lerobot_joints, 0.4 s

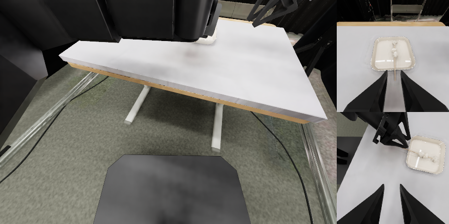R joints -91 45 77 -69 -114 64 88, 598 -213 104, -1 55 -84, 100 2 0, 35. L joints 90 -8 -90 101 89 77 -36, 641 -69 60, 78 -23 -58, -29 -96 0, 30. Torso joints 300. Base. Camera 219 24 226, 51 0 -86, 2 -100 1
{"right_j1.pos": -90.7, "right_j2.pos": 45.0, "right_j3.pos": 76.6, "right_j4.pos": -69.1, "right_j5.pos": -114.3, "right_j6.pos": 63.8, "right_j7.pos": 88.4, "right_grip.pos": 35, "left_j1.pos": 90.4, "left_j2.pos": -7.5, "left_j3.pos": -89.9, "left_j4.pos": 101.4, "left_j5.pos": 89.5, "left_j6.pos": 77.2, "left_j7.pos": -36.5, "left_grip.pos": 30, "t1.pos": 300.0, "forward.pos": 0.0, "left.pos": 0.0, "turn_left.pos": 0.0}

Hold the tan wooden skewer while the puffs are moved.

{"right_j1.pos": -90.7, "right_j2.pos": 45.0, "right_j3.pos": 76.6, "right_j4.pos": -69.1, "right_j5.pos": -114.3, "right_j6.pos": 63.8, "right_j7.pos": 88.4, "right_grip.pos": 34, "left_j1.pos": 88.6, "left_j2.pos": -7.5, "left_j3.pos": -89.8, "left_j4.pos": 101.4, "left_j5.pos": 88.8, "left_j6.pos": 76.4, "left_j7.pos": -35.1, "left_grip.pos": 30, "t1.pos": 300.0, "forward.pos": 0.0, "left.pos": 0.1, "turn_left.pos": 0.0}
